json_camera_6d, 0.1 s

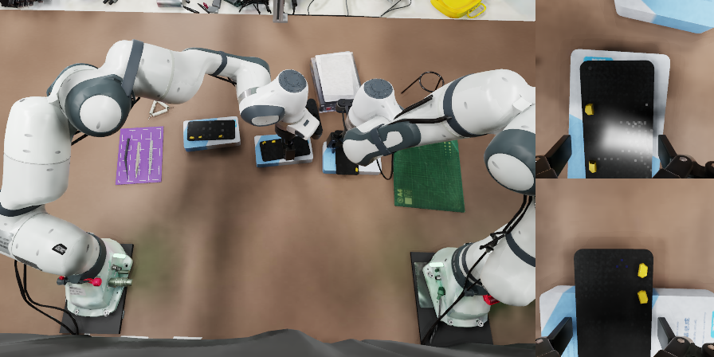R 264 -91 1206, -1 37 93, 100 3 0, 88. L 56 -109 1197, -1 36 93, 17 92 -36, 88. Camera 1118, 0 -36 -93
{"right": {"position": [0.264, -0.091, 1.206], "rotation": [0.031, -0.928, 0.372, 0.999, 0.033, 0.000], "gripper": 0.088}, "left": {"position": [0.056, -0.109, 1.197], "rotation": [0.986, -0.153, 0.069, 0.167, 0.919, -0.358], "gripper": 0.088}}

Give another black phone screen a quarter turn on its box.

{"right": {"position": [0.265, -0.090, 1.203], "rotation": [0.017, -0.932, 0.362, 1.000, 0.018, 0.000], "gripper": 0.088}, "left": {"position": [0.066, -0.106, 1.209], "rotation": [0.986, -0.154, 0.069, 0.168, 0.918, -0.359], "gripper": 0.088}}
